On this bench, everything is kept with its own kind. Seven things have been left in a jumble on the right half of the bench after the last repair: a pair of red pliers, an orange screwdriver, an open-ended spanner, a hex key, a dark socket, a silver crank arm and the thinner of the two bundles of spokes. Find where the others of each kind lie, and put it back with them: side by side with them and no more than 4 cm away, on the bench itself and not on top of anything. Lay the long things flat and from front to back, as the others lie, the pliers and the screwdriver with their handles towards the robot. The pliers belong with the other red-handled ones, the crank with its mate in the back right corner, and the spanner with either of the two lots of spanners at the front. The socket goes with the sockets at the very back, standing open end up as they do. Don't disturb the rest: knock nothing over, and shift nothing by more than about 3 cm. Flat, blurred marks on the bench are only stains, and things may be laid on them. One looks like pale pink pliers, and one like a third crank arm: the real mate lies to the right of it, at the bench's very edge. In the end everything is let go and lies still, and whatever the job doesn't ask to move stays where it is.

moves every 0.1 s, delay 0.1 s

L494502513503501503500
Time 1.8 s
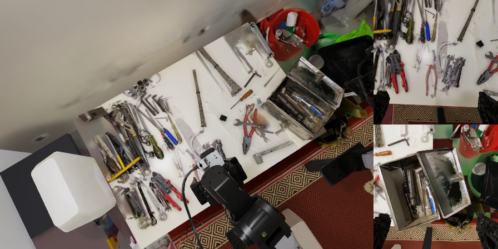C579 R635684327477591535585501552094 L515682253474587541584500554094

L488503526506502506500
L488513541507504506492
L489520551508506506492
L491533561507508505487
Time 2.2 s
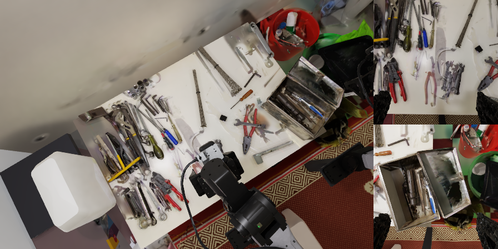C579 R635684327477591535585501552094 L514687262474585546587501548087

L493541567506510504491
L494548572505511503486
L495550574506511503491
L496551574506511503486
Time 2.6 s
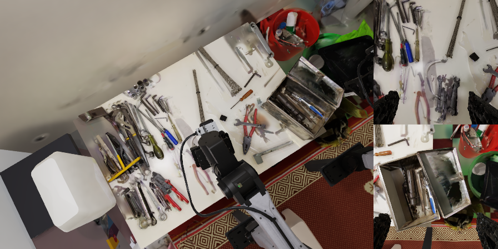C579 R635684327477591535585501552094 L514705282481586548593500537070

L497551573506512503491
L498551570505512503487
L499552567504512502491
L502547558503512501489
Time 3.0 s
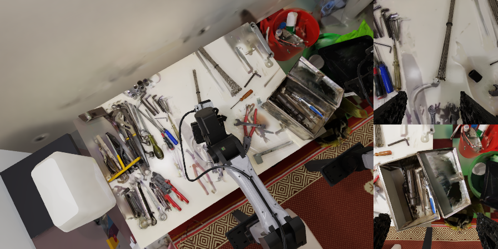C579 R635684327477591535585501552094 L514726301486586548596500527053

L502538553503511501494
L501521545505509501494
L500508541507508501500
L501498529507506501500
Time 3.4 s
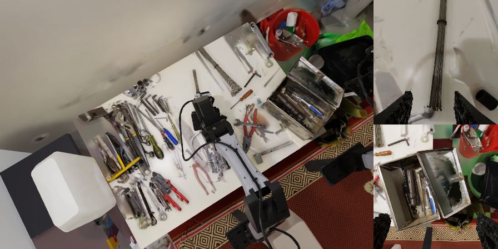C579 R635684327477591535585501552094 L514741312490588546598501520044

L502494521506505500500
L503492515505505500500
L504492514504505500500
L504492513504504499500
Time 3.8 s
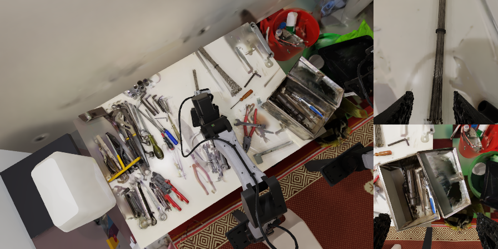C579 R635684327477591535585501552094 L514742314490587547598501519044

L504492513504504499500
L504495510503503499500
L503498506
L502500502
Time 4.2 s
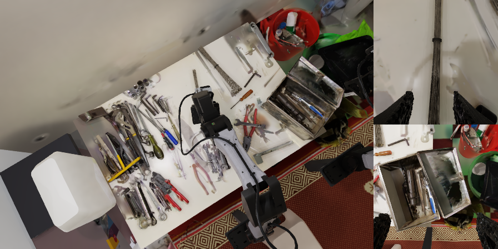C579 R635684327477591535585501552094 L515740317492586551599500516044

hold
hold
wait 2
L497505510501500501500
L494510520503500502500
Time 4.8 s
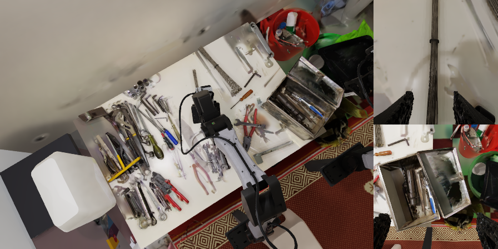C579 R635684327477591535585501552094 L515740317492586551599500516044

L493522528
L494532530501501501500
L496533524
L496530517
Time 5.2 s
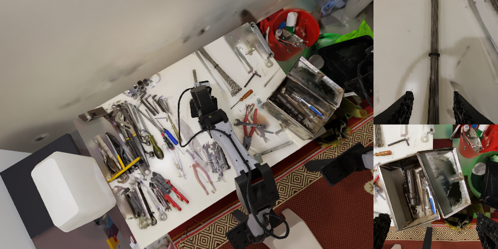C579 R635684327477591535585501552094 L513750326493585552599500514044

L498521509
L497515506501499501500
L498513503500499500500
L500516499
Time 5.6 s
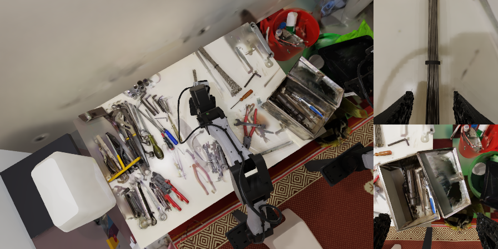C579 R635684327477591535585501552094 L513755328493585552599500514044

L500514497
L500510497
L501508496
L501509495497499499500
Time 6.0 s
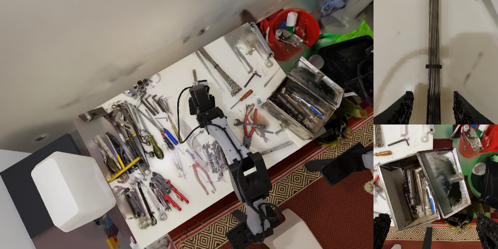C579 R635684327477591535585501552094 L513756329492584553599500514044

L502509494497499499500
L502509494497499499500
L502508494497499499500
L501507495497499499500
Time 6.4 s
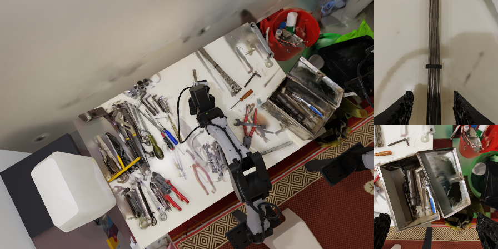C579 R635684327477591535585501552094 L513757329493585553599500514044

L501507495497499499500
L501506495
L501504495
L501502496
L501502496
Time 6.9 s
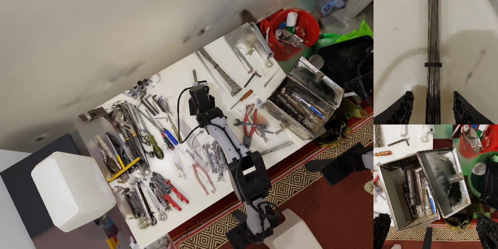C579 R635684327477591535585501552094 L513758329493585552599500514044

L501502497
L500501497
L500501497
L500501497
L500501498
L500501498
L500501498
L501501498
L501501498
L501501498
L501501498
L501501498499500500460
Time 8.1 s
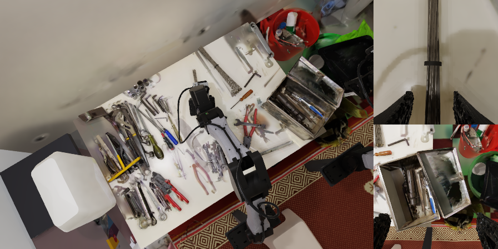C579 R635684327477591535585501552094 L513758328493585552599500514044

L501501498499500500460
L501500499500500500478
L501500499500500500483
L501500499500500500483
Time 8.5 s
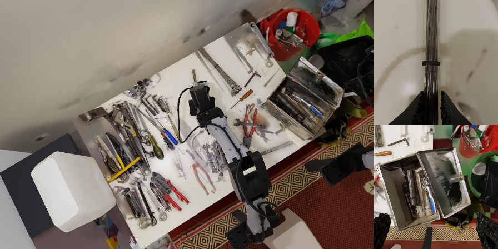C579 R635684327477591535585501552094 L513758328492585551599500515019

L501501498500500500483
L497469506505500502490
L492437514510499504490
L493420514510494504490
L494404515510489504490
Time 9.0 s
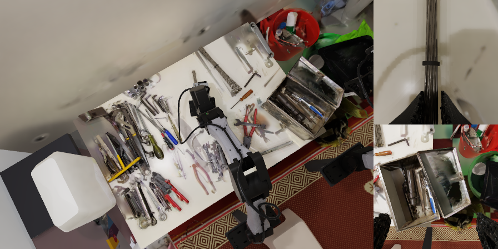C579 R635684327477591535585501552094 L514757326493587548599499516019

L503412530508475503490
L512424541505463503490
L526441566512465503490
L535467581516470502490
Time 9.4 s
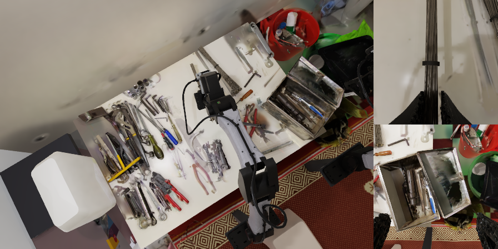C579 R635684327477591535585501552094 L520735337480586547592500539019

L525507564512478501490
L511527544508482501490
L497536511501487501490
L484532496498490502490
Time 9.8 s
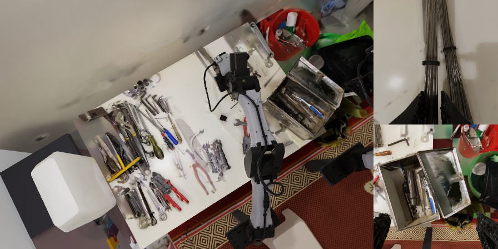C579 R635684327477591535585501552094 L534750349476587542586499550019

L483509500502493503490
L483494509506495504490
L483485514508496504490
L483485515508496504490
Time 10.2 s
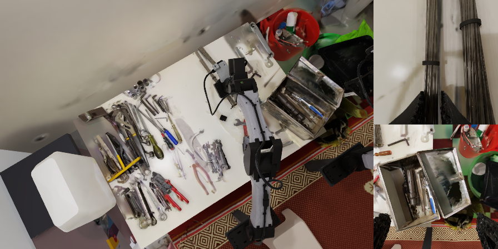C579 R635684327477591535585501552094 L534756345475589537585502553019

L484485515508497504490
L484485515508497503490
L485486515508497503490
L488486515508498503490
